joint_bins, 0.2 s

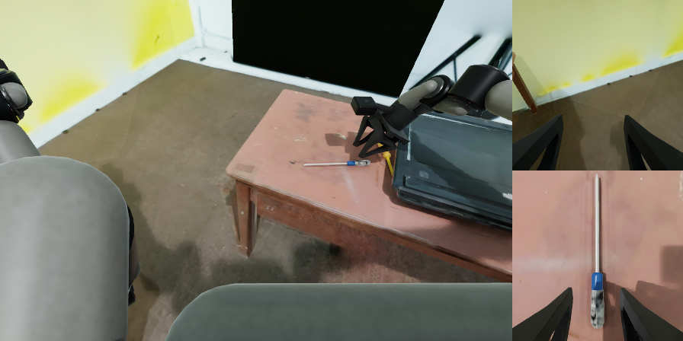R joints -46 61 -45 -98 13 12 -71, 517 -200 60, -2 49 -87, 100 3 -1, 39. L joints -8 15 46 -125 5 60 -1, 512 580 245, 71 67 -21, 67 -74 -10, 50. Torso joints 258. Base. Camera 63 61 482, 67 -1 -74, 0 -100 1

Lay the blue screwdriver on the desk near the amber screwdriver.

130 127 128 130 126 127 129 109 128 128 128 128 128 128 128 141 128 128 128 128
